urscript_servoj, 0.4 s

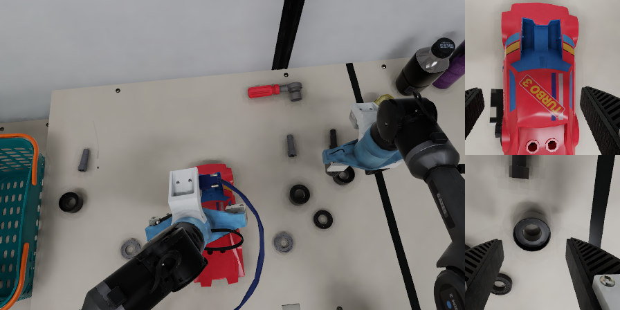R joints -4 104 -76 -1 67 0, 340 -316 58, -1 -1 -100, -7 -100 1, 62. L joints -56 97 -72 18 53 -65, 276 5 94, 36 -9 -93, 1 -99 10, 95. Camera 169 -44 723, 33 -3 -94, -11 -99 -1
servoj([-0.0783, 1.8113, -1.3281, -0.0108, 1.1688, -0.0041]) # right
rq_move(90) # right
servoj([-0.9821, 1.7006, -1.2592, 0.3084, 0.9277, -1.1267]) # left
rq_move(2) # left

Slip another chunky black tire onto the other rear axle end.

servoj([-0.0849, 1.8216, -1.3214, 0.0075, 1.1610, -0.0154]) # right
rq_move(94) # right
rq_move(0) # left
